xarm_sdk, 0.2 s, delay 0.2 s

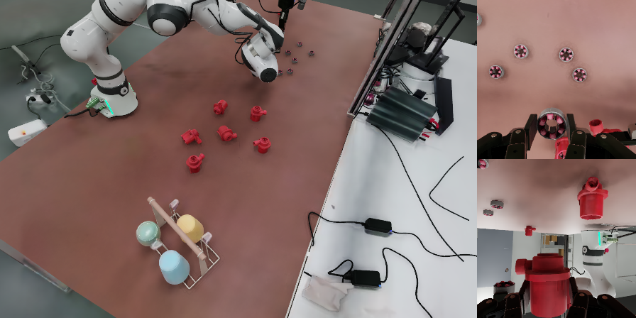R 456 66 176, -40 89 -19, -90 -42 -7, 49. L 500 171 215, 3 2 -100, 16 -99 -2, 36. Camera 853 -1126 859, -22 56 -80, 89 44 6
right.set_servo_cartesian([455.6, 65.9, 176.5, -161.0, 78.3, -46.4])
right.set_gripper_position(496)
left.set_servo_cartesian([500.4, 170.9, 215.3, -178.9, -2.0, 9.1])
left.set_gripper_position(356)

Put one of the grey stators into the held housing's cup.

right.set_servo_cartesian([458.7, 68.6, 174.2, -171.3, 78.9, -59.1])
right.set_gripper_position(98)
left.set_servo_cartesian([475.3, 110.9, 256.2, -180.0, 0.2, 18.3])
left.set_gripper_position(0)
